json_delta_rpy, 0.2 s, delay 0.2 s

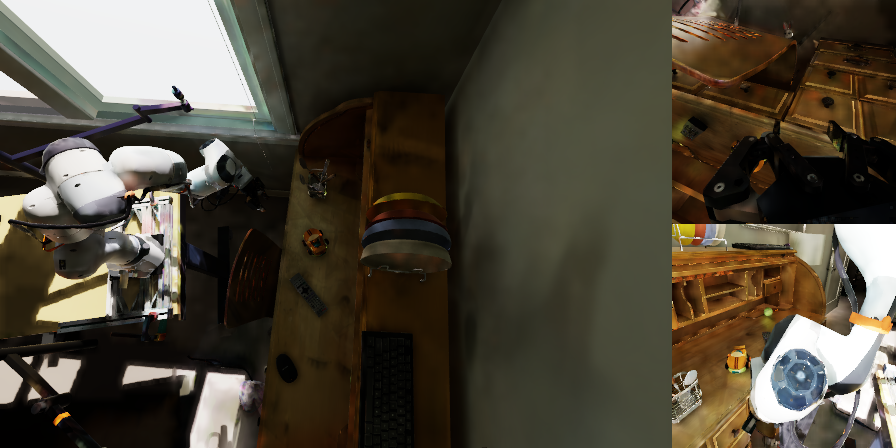R 493 159 50, 36 -41 -84, 21 91 -36, 60. Camera 739 -320 1270, 3 28 -96, 99 -13 0

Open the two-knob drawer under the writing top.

{"arm": {"position": {"x": 5.2, "y": 9.8, "z": -23.7}, "rotation": {"roll": -1.1, "pitch": -1.0, "yaw": 1.1}, "grip": 0.71}}
